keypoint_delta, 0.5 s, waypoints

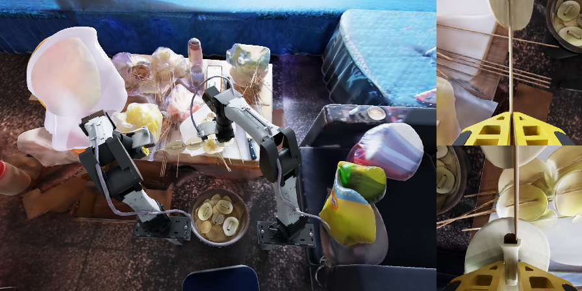R 20 799 475, -3 100 5, -21 -5 98, 8. L -280 809 411, 49 86 11, 22 0 -97, 1. Camera 1363, 0 88 48, 100 0 0

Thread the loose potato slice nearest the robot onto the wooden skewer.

R496504500497500508500500491 L500500500498501504501501495
